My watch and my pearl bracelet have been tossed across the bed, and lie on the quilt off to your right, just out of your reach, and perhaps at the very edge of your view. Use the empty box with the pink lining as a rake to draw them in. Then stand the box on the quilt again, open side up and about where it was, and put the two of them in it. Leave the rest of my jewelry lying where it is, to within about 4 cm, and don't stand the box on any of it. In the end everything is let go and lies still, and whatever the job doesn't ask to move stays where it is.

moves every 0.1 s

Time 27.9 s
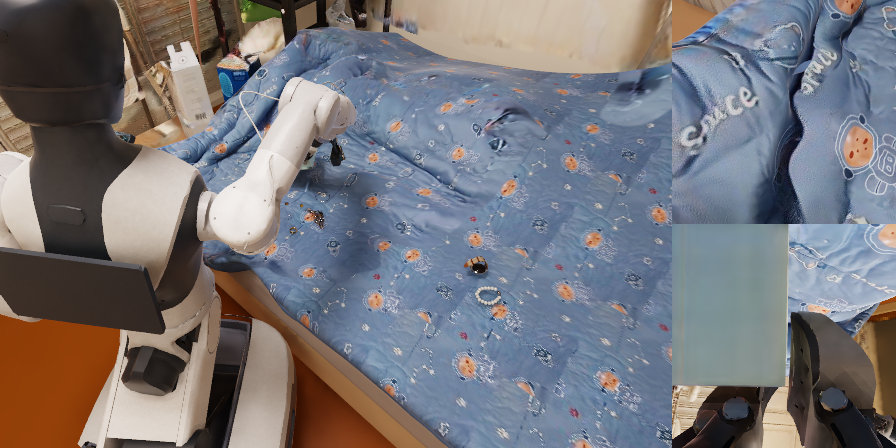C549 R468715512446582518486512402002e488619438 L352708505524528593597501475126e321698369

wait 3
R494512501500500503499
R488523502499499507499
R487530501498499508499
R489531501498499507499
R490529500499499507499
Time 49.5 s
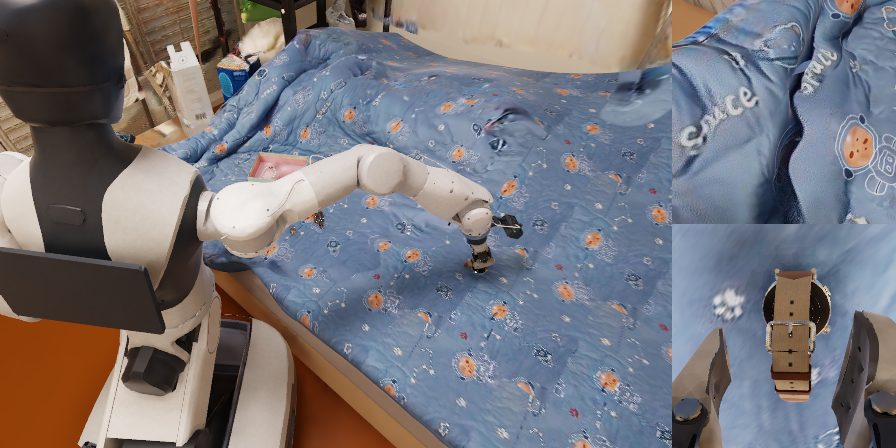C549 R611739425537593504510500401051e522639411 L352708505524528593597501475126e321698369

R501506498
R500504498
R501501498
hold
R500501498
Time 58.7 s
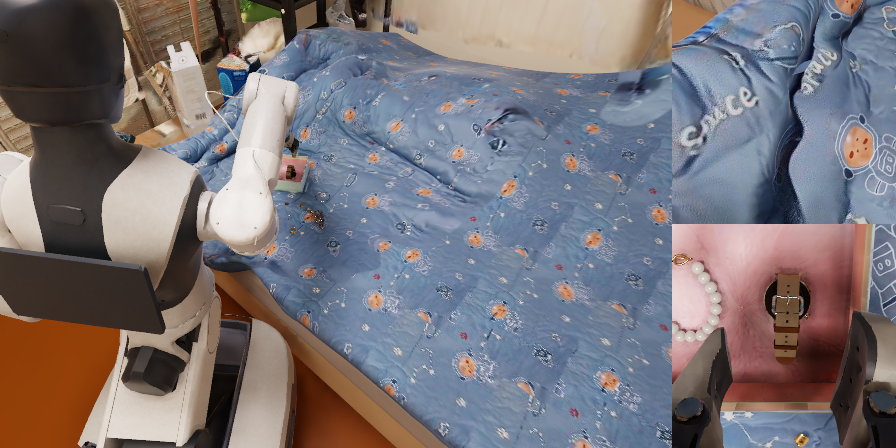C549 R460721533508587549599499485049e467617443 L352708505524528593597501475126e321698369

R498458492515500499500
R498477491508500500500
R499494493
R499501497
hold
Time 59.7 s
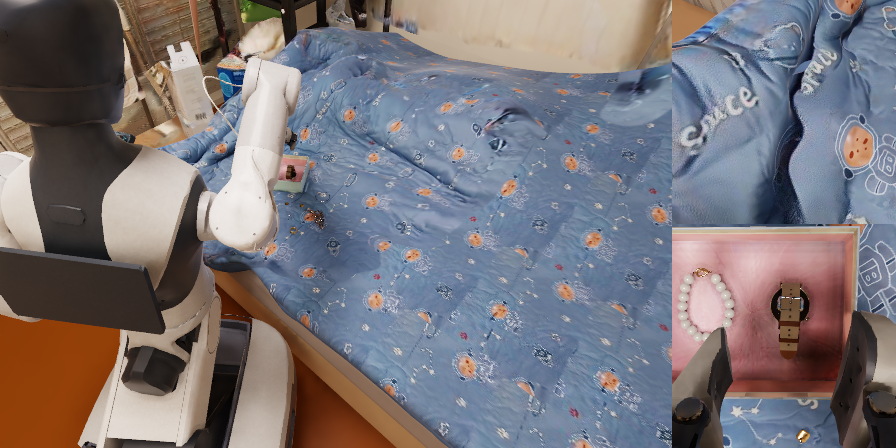C549 R459713531509581558599500485049e469607439 L352708505524528593597501475126e321698369

hold
hold
hold
hold
hold
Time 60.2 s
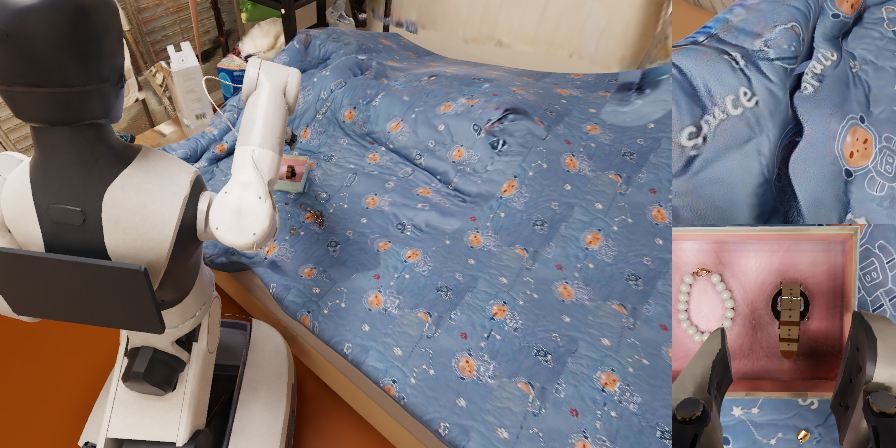C549 R459713531509581558599500485049e469607439 L352708505524528593597501475126e321698369

hold
hold
hold
hold
hold
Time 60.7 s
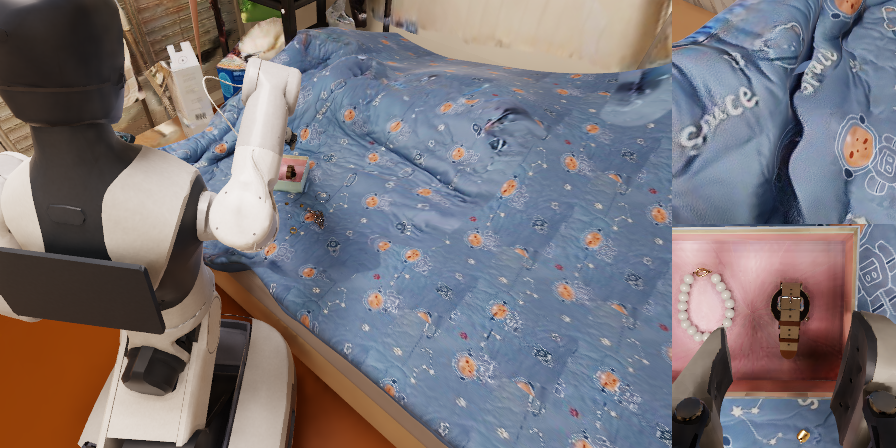C549 R459713531509581558599500485049e469607439 L352708505524528593597501475126e321698369

done
